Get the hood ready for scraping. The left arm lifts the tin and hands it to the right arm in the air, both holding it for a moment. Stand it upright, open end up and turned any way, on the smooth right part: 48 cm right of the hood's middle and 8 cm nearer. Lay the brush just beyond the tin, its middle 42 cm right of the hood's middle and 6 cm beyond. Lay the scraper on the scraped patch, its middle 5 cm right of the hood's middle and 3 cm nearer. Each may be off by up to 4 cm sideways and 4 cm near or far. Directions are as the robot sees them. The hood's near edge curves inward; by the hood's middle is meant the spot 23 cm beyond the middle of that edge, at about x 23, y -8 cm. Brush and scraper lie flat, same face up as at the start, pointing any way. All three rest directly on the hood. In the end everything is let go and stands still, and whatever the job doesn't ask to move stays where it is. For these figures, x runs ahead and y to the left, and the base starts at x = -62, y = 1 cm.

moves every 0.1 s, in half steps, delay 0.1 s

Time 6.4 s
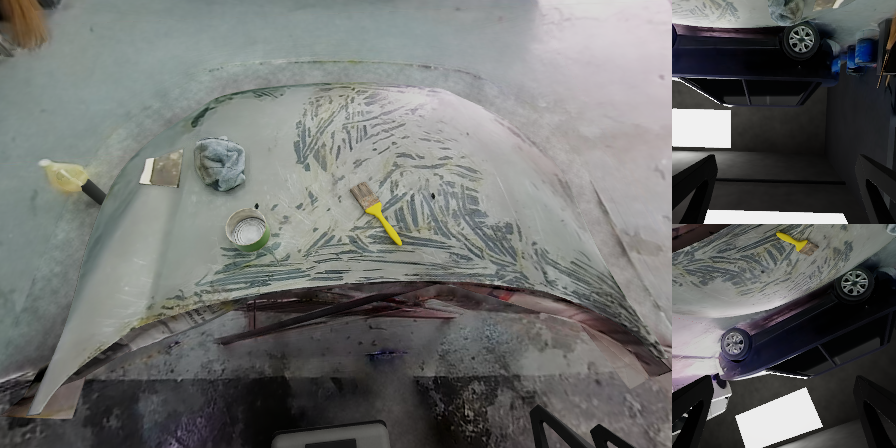C564 R564604243492561579410461521089e614640169 L437604231491538592401503489089e405646148

R504500500 L500494498
R504502500 L500496498
R504500500
hold
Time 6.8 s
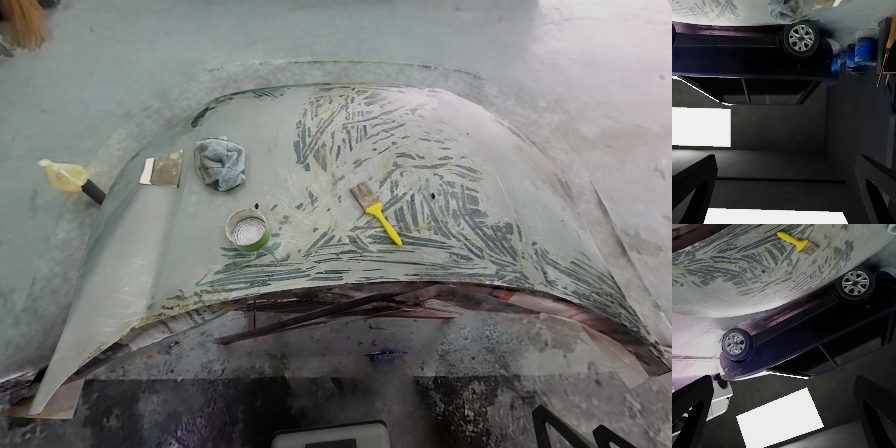C564 R564604243492561579411461522089e614640169 L437603231491538592401503489089e405646149

hold
hold
hold
hold
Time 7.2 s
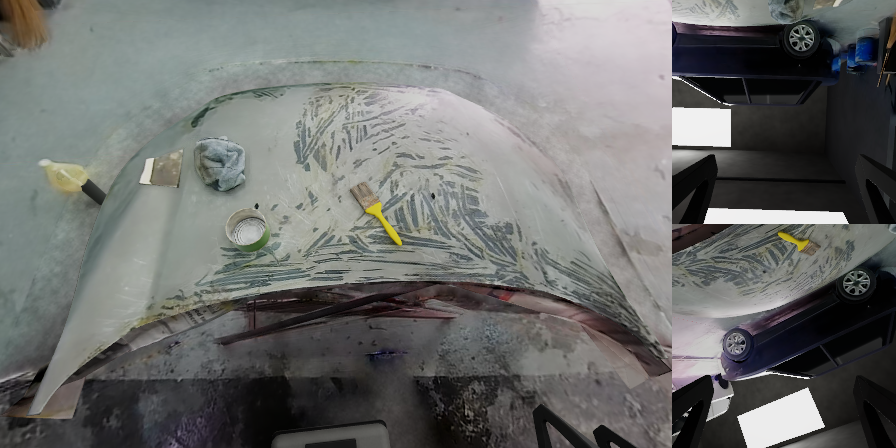C564 R564604243492561578411461522089e614640169 L437603231491538592401503489089e405646149

B505500500
B510499500
B515498500
B518498500
B519497500
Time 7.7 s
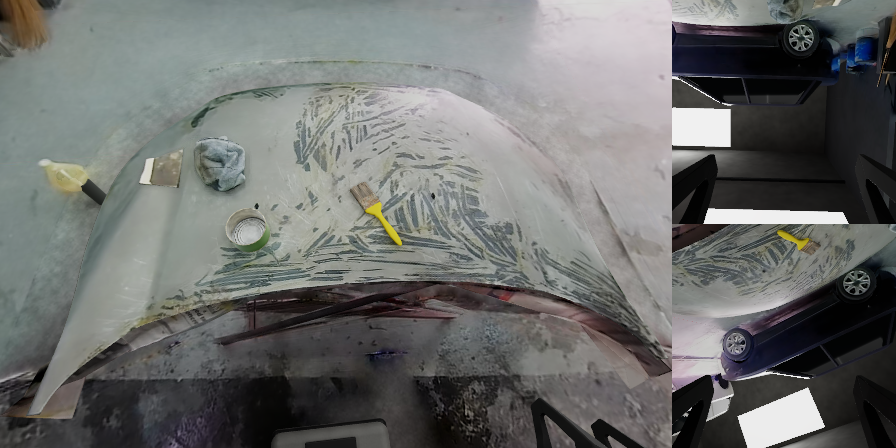C564 R564604245492562578411461522089e614640171 L437603233491538592401503489089e405646151

B519497500
B519497500
B519497500
B519497500
